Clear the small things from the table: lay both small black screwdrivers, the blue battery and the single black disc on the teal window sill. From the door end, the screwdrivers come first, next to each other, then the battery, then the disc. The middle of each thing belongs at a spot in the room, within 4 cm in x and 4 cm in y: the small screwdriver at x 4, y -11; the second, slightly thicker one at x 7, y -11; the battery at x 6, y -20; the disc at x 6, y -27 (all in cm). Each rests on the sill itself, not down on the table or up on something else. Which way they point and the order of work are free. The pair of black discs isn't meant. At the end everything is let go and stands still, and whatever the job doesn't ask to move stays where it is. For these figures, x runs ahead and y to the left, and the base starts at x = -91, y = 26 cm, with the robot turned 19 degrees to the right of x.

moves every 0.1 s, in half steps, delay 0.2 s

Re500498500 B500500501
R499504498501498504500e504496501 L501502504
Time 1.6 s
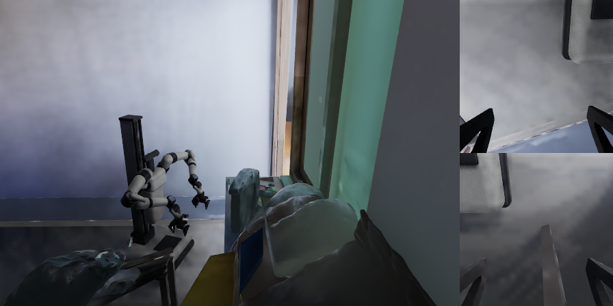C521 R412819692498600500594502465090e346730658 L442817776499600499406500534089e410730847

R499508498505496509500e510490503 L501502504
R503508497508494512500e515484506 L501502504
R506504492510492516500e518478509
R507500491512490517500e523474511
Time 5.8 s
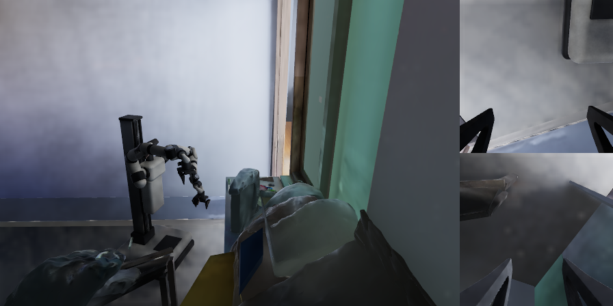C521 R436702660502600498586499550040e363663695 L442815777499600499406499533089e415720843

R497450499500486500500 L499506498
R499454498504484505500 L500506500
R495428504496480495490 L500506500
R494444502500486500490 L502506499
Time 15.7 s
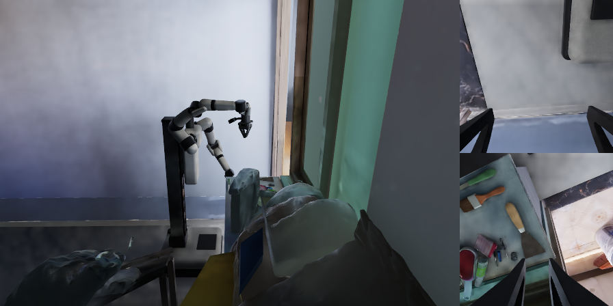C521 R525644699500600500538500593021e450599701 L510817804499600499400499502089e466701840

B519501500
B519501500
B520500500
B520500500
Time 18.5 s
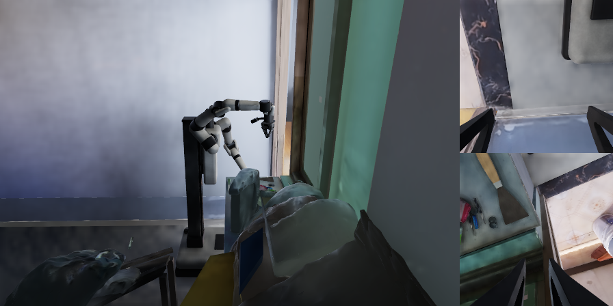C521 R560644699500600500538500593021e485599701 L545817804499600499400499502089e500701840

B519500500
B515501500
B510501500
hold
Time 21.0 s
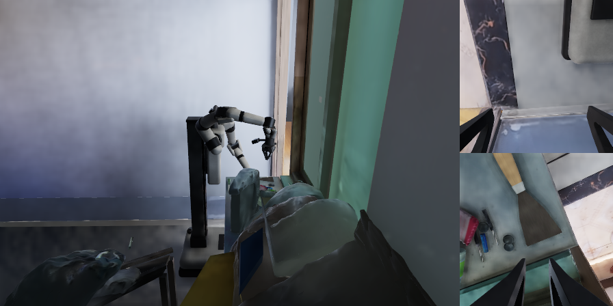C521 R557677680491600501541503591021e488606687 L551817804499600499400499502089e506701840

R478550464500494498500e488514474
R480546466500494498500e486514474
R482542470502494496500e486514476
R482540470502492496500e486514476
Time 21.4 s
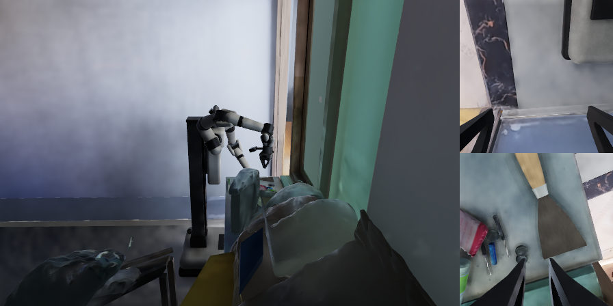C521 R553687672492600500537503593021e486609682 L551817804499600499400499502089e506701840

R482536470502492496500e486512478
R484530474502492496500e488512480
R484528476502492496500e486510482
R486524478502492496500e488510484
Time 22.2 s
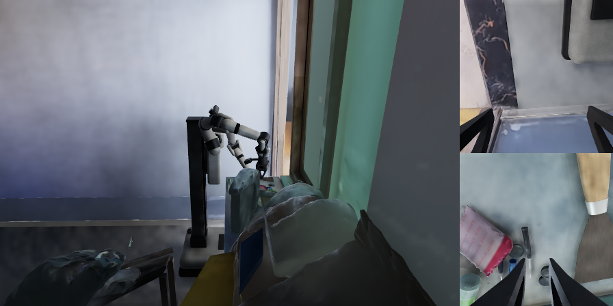C521 R548698662498600499525502597021e481614675 L551817804499600499400499502089e506701840

R492508490e490504492
R496504496502496498500e492502496
R496502498e496500498
Re496498498
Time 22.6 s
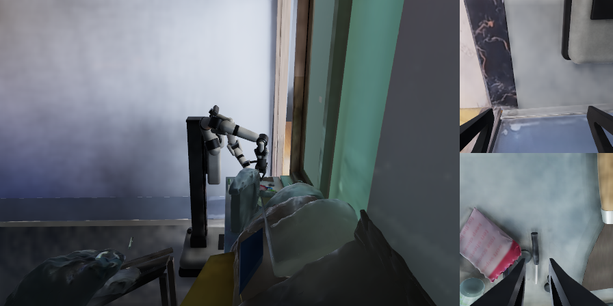C521 R547700660499600499522501598021e480615673 L551817804499600499400499502089e506701840

hold
hold
hold
hold
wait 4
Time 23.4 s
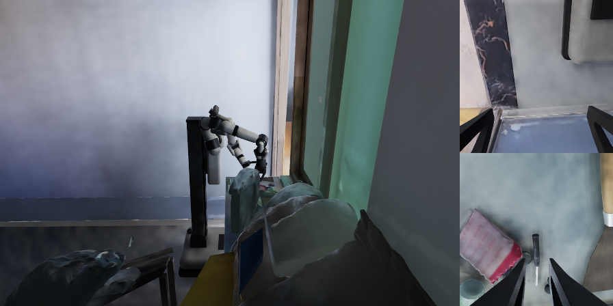C521 R546700660499600500521500598021e480615673 L551817804499600499400499502089e506701840

R500508500
R500516500
R500522500
R500520500500498500500
R500520500
R498520500
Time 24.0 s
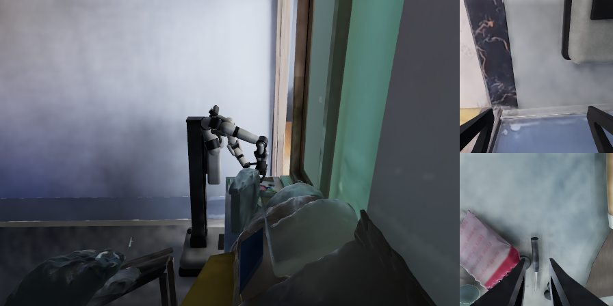C521 R547704660500600500520500598021e481616672 L551817804499600499400499502089e506701840

R498518500
R498516498
R498512498
R498508500
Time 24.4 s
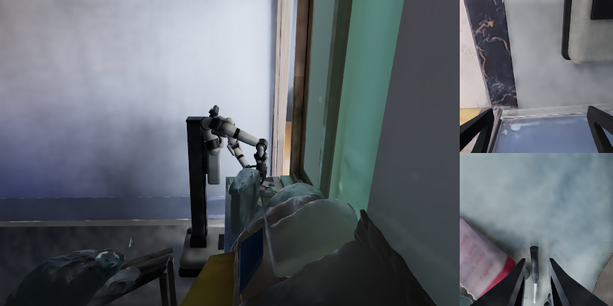C521 R547707660500600500520500598021e481617672 L551817804499600499400499502089e506701840

R498506500
R500504500
R500502500500500500495
R498502500500500500495
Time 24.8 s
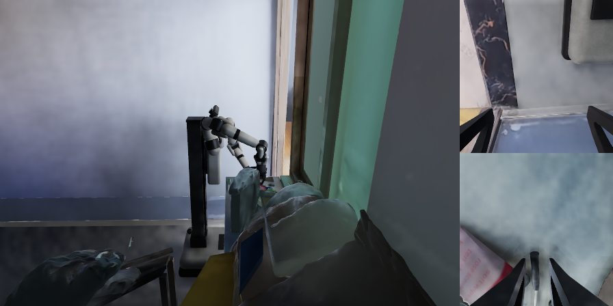C521 R547709660500600500520500598021e482617672 L551817804499600499400499502089e506701840

R498502498500500500491
R498502498498500500492
R498502498498500502494
R498500498500500502495
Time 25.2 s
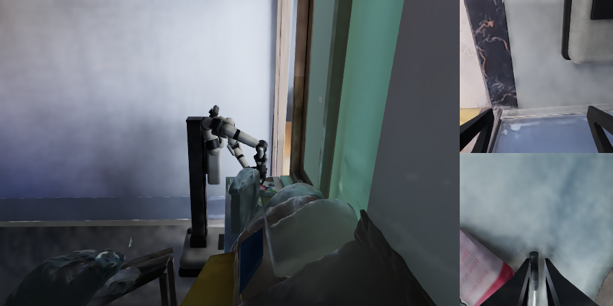C521 R547709660501600501520499598008e482617672 L551817804499600499400499502089e506701840

R496500496500500502495
R496502498500500500495
R498502498498500500505
hold
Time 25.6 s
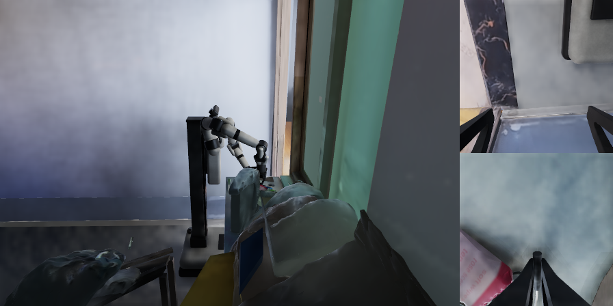C521 R547709660501600501520499598007e482617672 L551817804499600499400499502089e506701840

R498490498
R498482498
R500464498
R504448500
R524436504
R536436508
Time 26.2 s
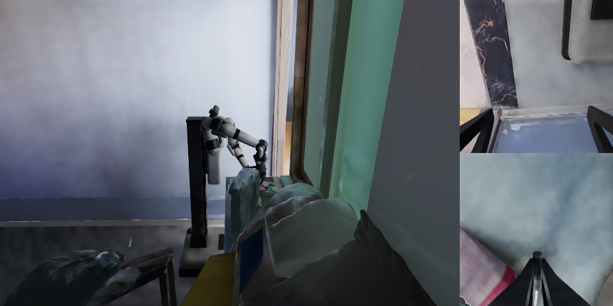C521 R545706660498600500520501598007e481616672 L551817804499600499400499502089e506701840

R532456512
R520474510
R508486504
R508486504
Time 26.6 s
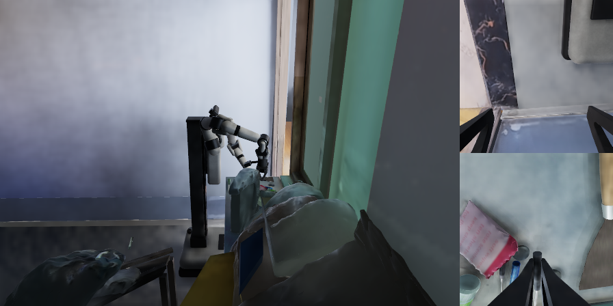C521 R549700660499600500520500598007e482615673 L551817804499600499400499502089e506701840

R508486504
R508486504
R506488502
R504492502
R502494502
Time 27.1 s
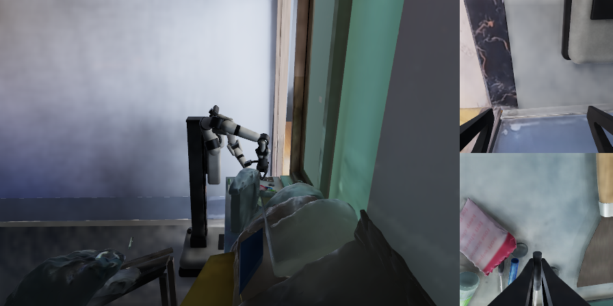C521 R549699660500600500520500598007e482615674 L551817804499600499400499502089e506701840

R502496502
hold
hold
hold
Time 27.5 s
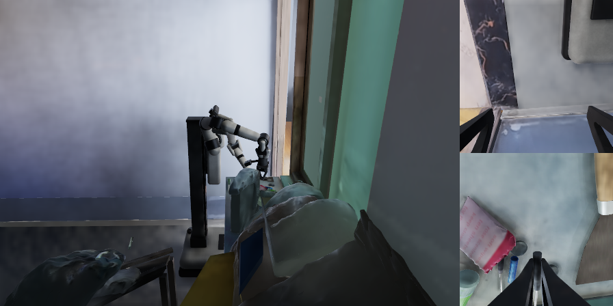C521 R549698661500600500520500598007e482614674 L551817804499600499400499502089e506701840

R512498506502514500500
R524496512504526498500
R532496514502532496500
R536496516502534496500
R536496516500536496500
R536496516500536496500e500500498
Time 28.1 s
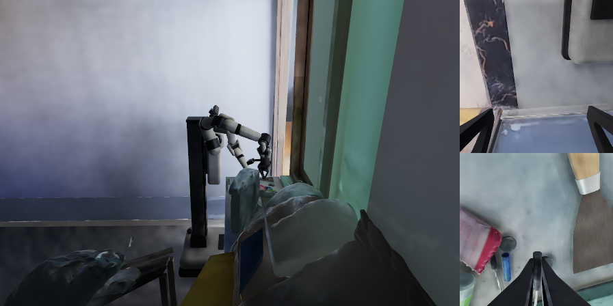C521 R554698664502600503541497591007e484614675 L551817804499600499400499502089e506701840

R534496516502534496500e494504490
R532498518506536494500
R522508516506538498500
R524506514504538498500
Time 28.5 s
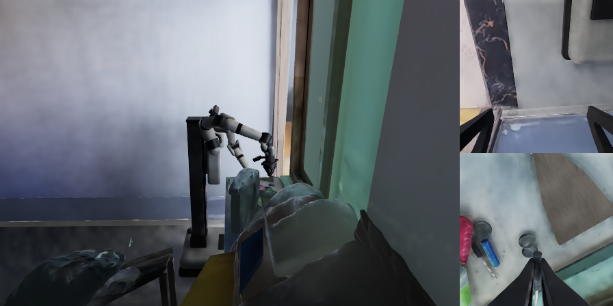C521 R563696667507600503562493578007e485613676 L551817804499600499400499502089e506701840

R528500518502536496500
R530498520502534496500
R530498524504534498500e498504492
R530500522504534498500e500506490
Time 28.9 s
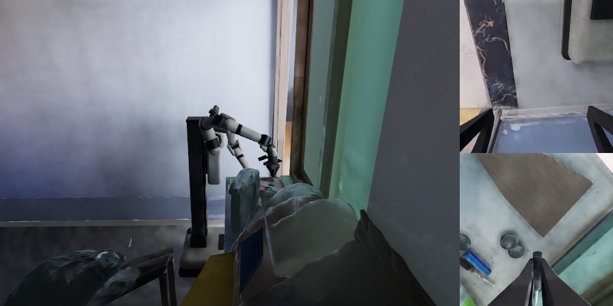C521 R568697669510599503581490558007e485614676 L551817804499600499400499502089e506701840

R530502522506536496500
R522510512504538498500
R524508518504536498500
R528504524504534498500
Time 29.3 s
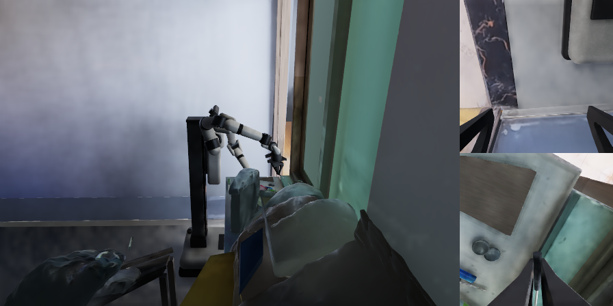C521 R576695672515599502593485534007e486614676 L551817804499600499400499502089e506701840

R530504524504534498500
R532508522504534498500
R526518522502524498500
R520524520502514498500
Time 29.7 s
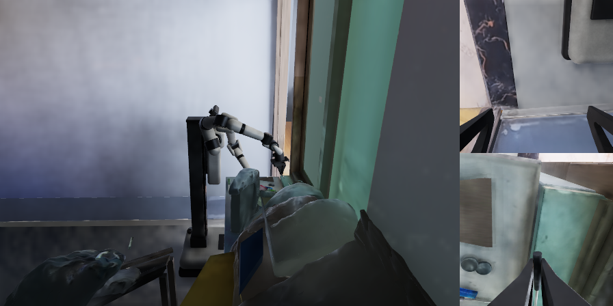C521 R581696675516599500598484508007e489613677 L551817804499600499400499502089e506701840

R510522512502508500500
R506518508
R504516504
R504516504
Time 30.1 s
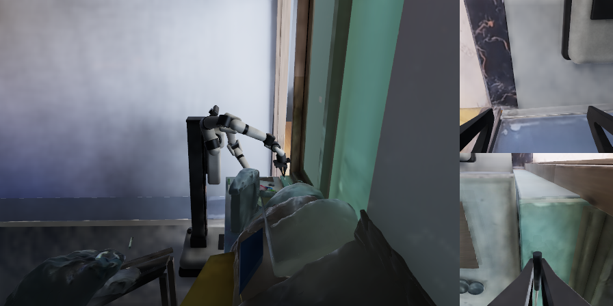C521 R584700677517599500599483502007e492614678 L551817804499600499400499502089e506701840

R502512504
R502510502
R504510502
R504514500
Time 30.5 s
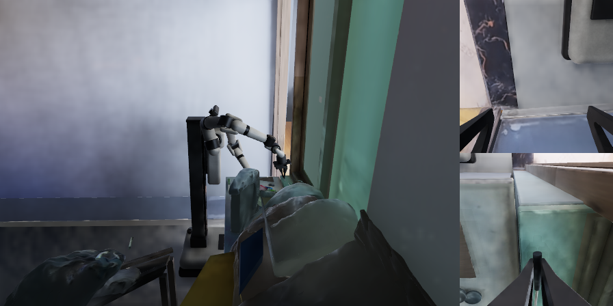C521 R584702677517599500599484502007e494615678 L551817804499600499400499502089e506701840

R502512500
R502508498
R502504500500500500514
R502504500500500500514
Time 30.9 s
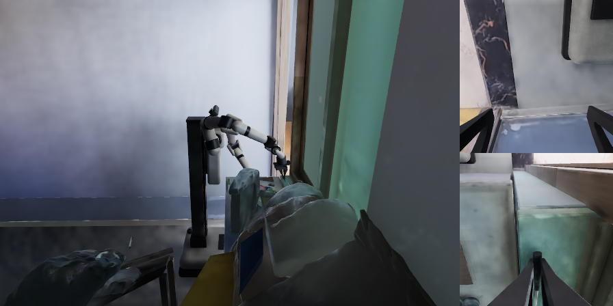C521 R585704678516599500599484502007e495615678 L551817804499600499400499502089e506701840

R502504500500500500510
R500504498
R498504498
R498504500
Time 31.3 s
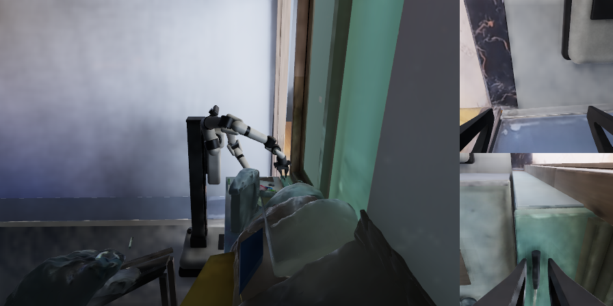C521 R585703678517599500599483502020e495615678 L551817804499600499400499502089e506701840

R498504500
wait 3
R498494500
R498486500
R494474500
R494462500
R488456490498486500500
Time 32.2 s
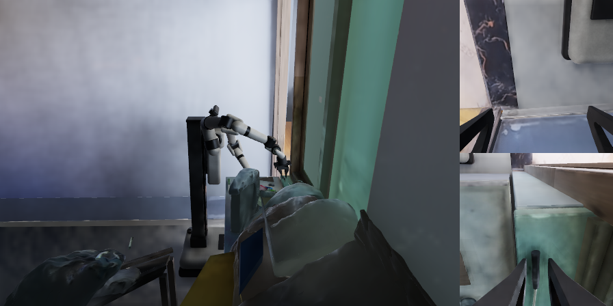C521 R585703678516599500599484502020e494615678 L551817804499600499400499502089e506701840

R482460486496472502500
R476476472496466502500
R476486458496468502500
R470496452496468504500
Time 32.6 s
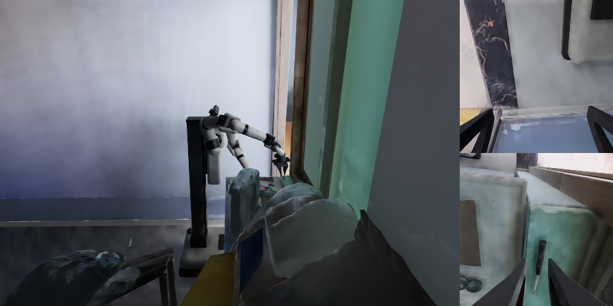C521 R582698677515599502597485519020e491614677 L551817804499600499400499502089e506701840

R468500456496466506500
R468502460496466506500
R470500458496466506500
R474498460496466504500
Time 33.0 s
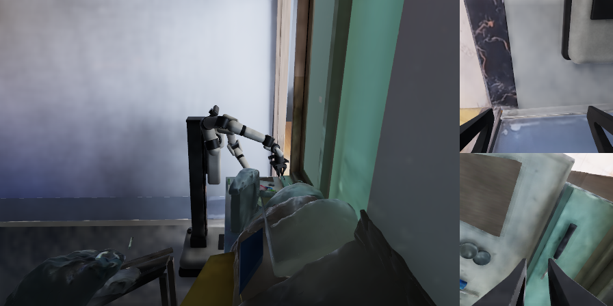C521 R576699669510599503590489543020e490616675 L551817804499600499400499502089e506701840

R476498462496466502500
R472500462496466502500
R472498462496466504500
R474498462496466504500
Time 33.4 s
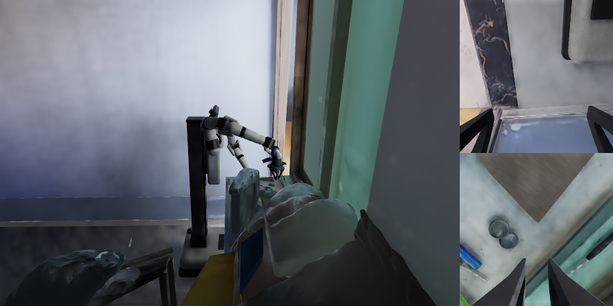C521 R571700663506600502576494565020e491618674 L551817804499600499400499502089e506701840

R474498462498466504500
R484498478498480502500
R486498480498484502500
R486496480498478502500
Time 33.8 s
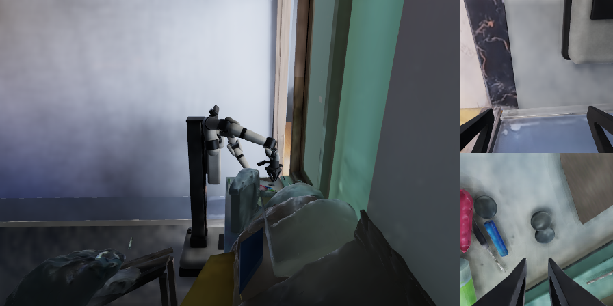C521 R565701656503600502560497580020e493619673 L551817804499600499400499502089e506701840

R484498480498478502500
R490498484498490500500
R490496488500492500500
R490494486498488502500
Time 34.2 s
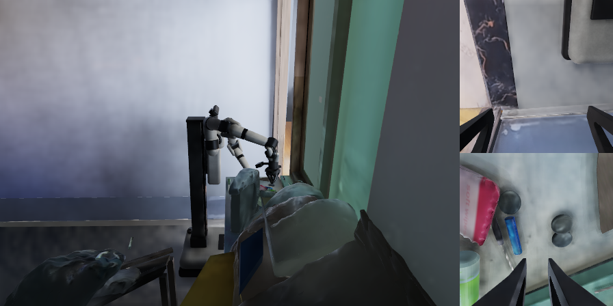C521 R564701653502600501550499587020e495620673 L551817804499600499400499502089e506701840

R490494488498488502500
R490496488500492500500
R490494488500492500500
R490496490500490500500
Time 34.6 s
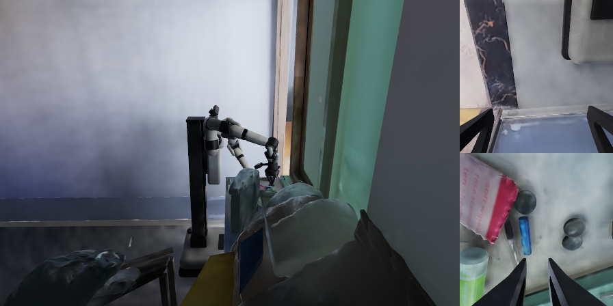C521 R562701651501600500543500590020e495621672 L551817804499600499400499502089e506701840

R492496492500490500500
R492496494
R494494496
R498492500
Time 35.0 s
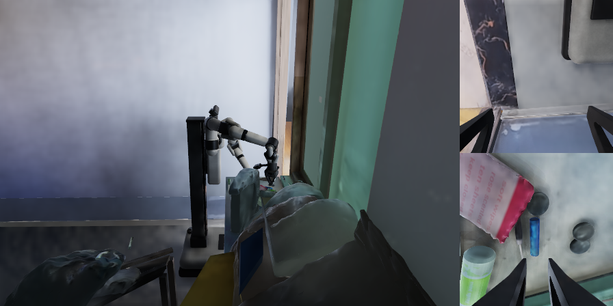C521 R561702649500600500538500592020e494622671 L551817804499600499400499502089e506701840

R498492500
R498492500
R500492500
R500494498
R500496498
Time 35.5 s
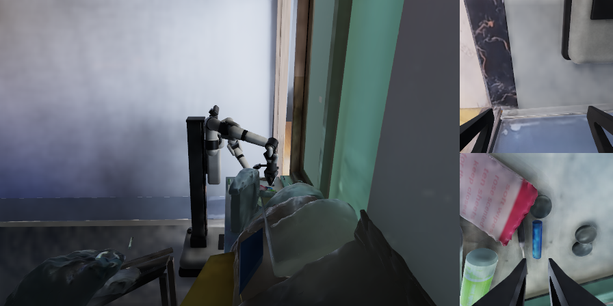C521 R561702650500600500538500593020e494622671 L551817804499600499400499502089e506701840

R500496498
R500496500
hold
R502496500
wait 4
R500510502
R500518504
R500524504
R498530502
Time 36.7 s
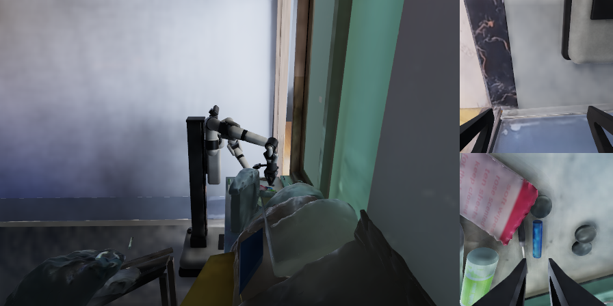C521 R561702650501600500537500593020e494622671 L551817804499600499400499502089e506701840

R496528500
R496522500
R498514500
R496512500
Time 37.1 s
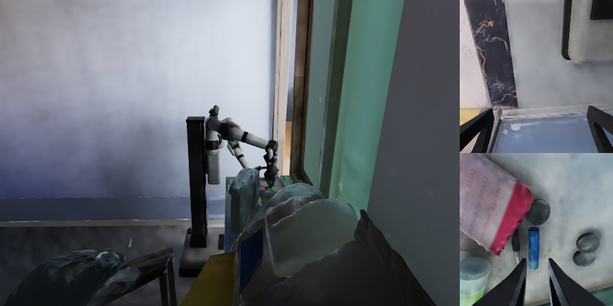C521 R561706650500600500537500593020e494623670 L551817804499600499400499502089e506701840

R498510500
R498508500
R498506500500502500495
R498504500500502500495
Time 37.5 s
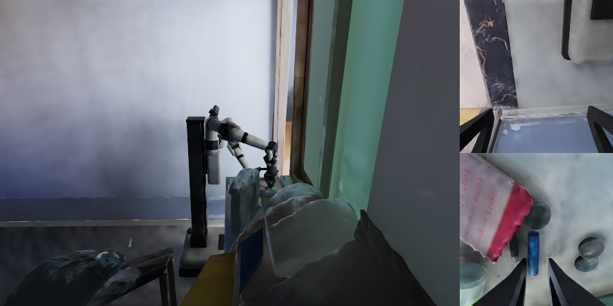C521 R561708650500600500537500593020e495624670 L551817804499600499400499502089e506701840

R498502500500500502492
R500500500500500500493
R500502500500500500495
R500500500500500500495
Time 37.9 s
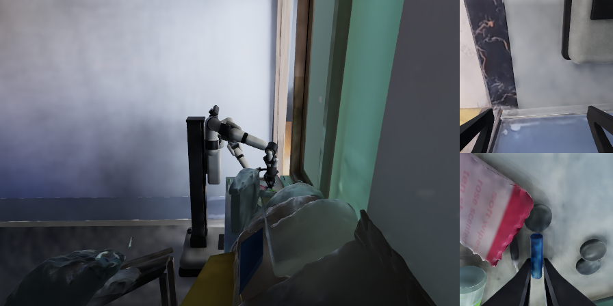C521 R561708650500600500538500593010e495624670 L551817804499600499400499502089e506701840

R500500500500500500495
R500500500500500500495
R500492500500500500505
R500482500
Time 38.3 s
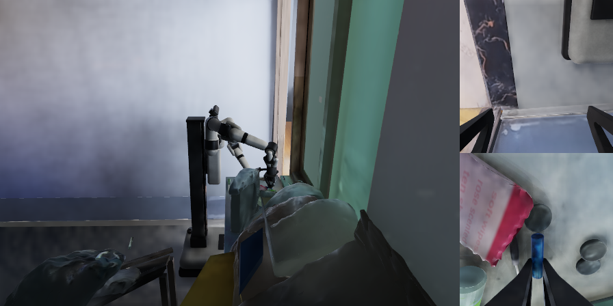C521 R561708650500600500538500593009e495624670 L551817804499600499400499502089e506701840

R500466500
R502452500
R518444496
R528446498
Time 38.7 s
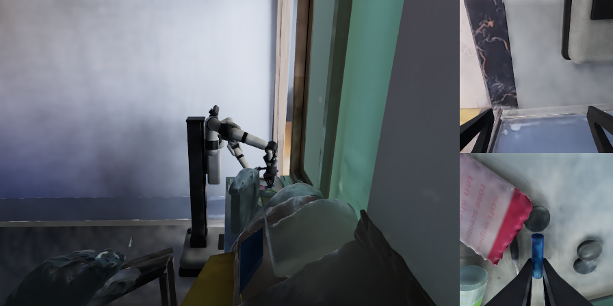C521 R560705650499600500538500593009e495623671 L551817804499600499400499502089e506701840

R526464506
R512482506e512490514
R502492502
R504492500
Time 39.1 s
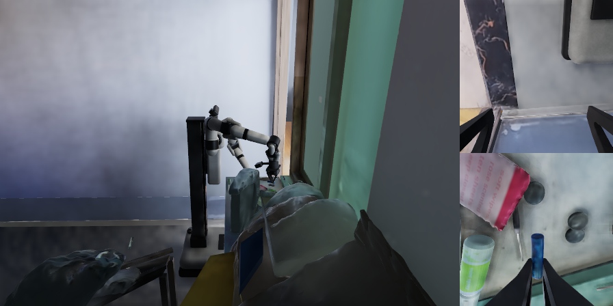C521 R563699650500600500538500593009e497622672 L551817804499600499400499502089e506701840

R508488500
R506490500
R502494498
R500496500
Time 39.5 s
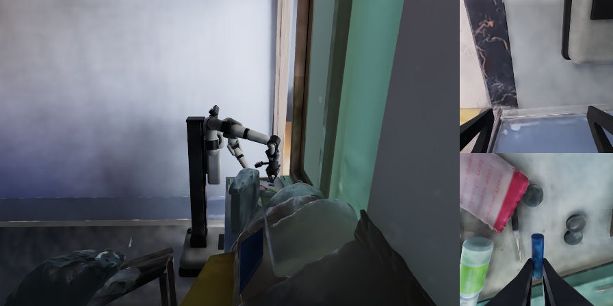C521 R563698651500600501538499593009e497621673 L551817804499600499400499502089e506701840

hold
hold
hold
hold
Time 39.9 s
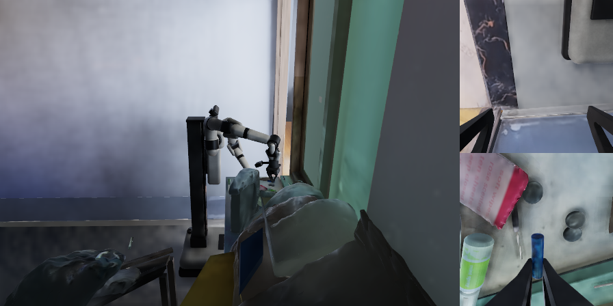C521 R564698650500600500538500593009e498621674 L551817804499600499400499502089e506701840

R514498500500510500500
R528498498500520500500
R546496496498528500500
R554496500500534500500
R558498500500536500500
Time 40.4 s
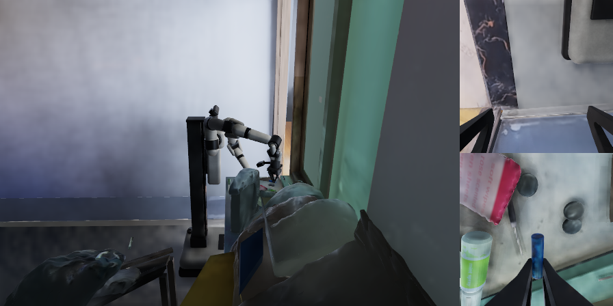C521 R568697650500600500549500587009e502622676 L551817804499600499400499502089e506701840

R554504500500534502500
R552504500500534502500
R548504500500534502500
R542508498500530502500
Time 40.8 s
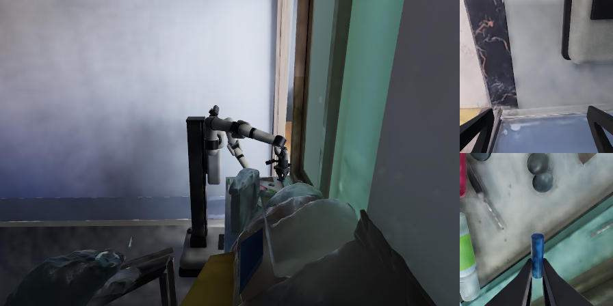C521 R580696649501600501570499572009e512626682 L551817804499600499400499502089e506701840

R540510498500528502500
R522510500500516502500
R514518502502510502500
R512520500502508500500
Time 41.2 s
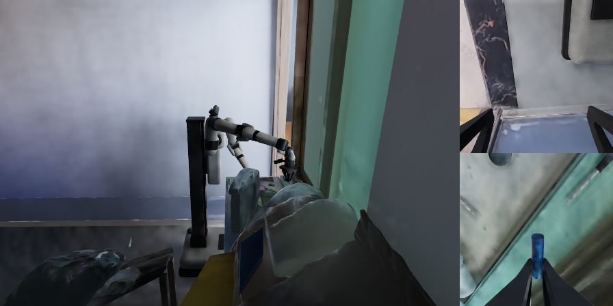C521 R587696648500600499581501558009e518631685 L551817804499600499400499502089e506701840

R510520500500508500500e506508500
R506520502
R500518502
R498516498
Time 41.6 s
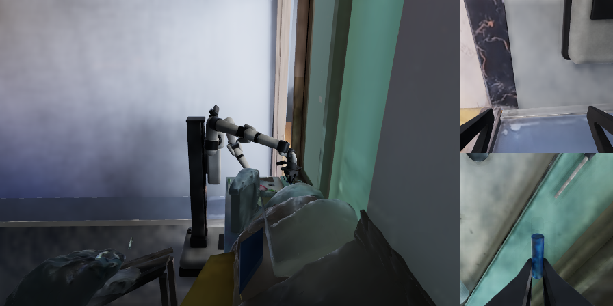C521 R589699649500600500584500554009e520633686 L551817804499600499400499502089e506701840

R498514500
R498512498
R500512500
R498512500
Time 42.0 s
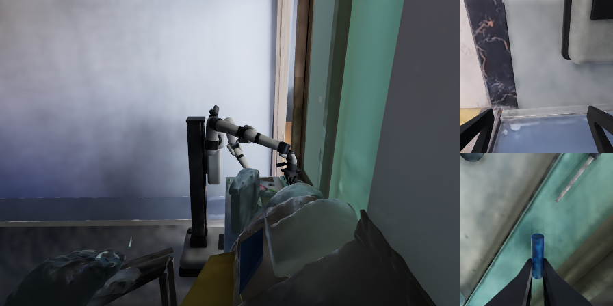C521 R589702648500600499584501554009e521634686 L551817804499600499400499502089e506701840

R498512500
R498510500
R498508500502500502522
R498506500502500500522
